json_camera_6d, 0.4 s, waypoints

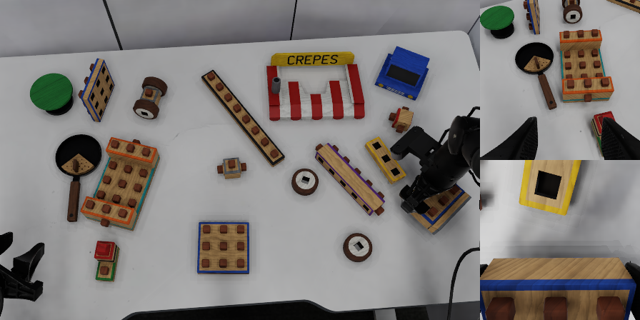R 348 55 956, -2 41 91, 74 -61 28, 95. L -322 127 746, 22 -39 90, 95 28 -11, 45. Camera 940, 0 -40 -92
{"right": {"position": [0.348, 0.055, 0.956], "rotation": [-0.672, -0.680, 0.293, 0.741, -0.608, 0.285], "gripper": 0.095}, "left": {"position": [-0.322, 0.127, 0.746], "rotation": [0.212, -0.877, -0.430, 0.952, 0.285, -0.111], "gripper": 0.045}}

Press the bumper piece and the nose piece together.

{"right": {"position": [0.359, 0.056, 0.964], "rotation": [-0.684, -0.665, 0.298, 0.729, -0.626, 0.277], "gripper": 0.054}, "left": {"position": [-0.322, 0.127, 0.746], "rotation": [0.211, -0.878, -0.430, 0.952, 0.284, -0.112], "gripper": 0.046}}
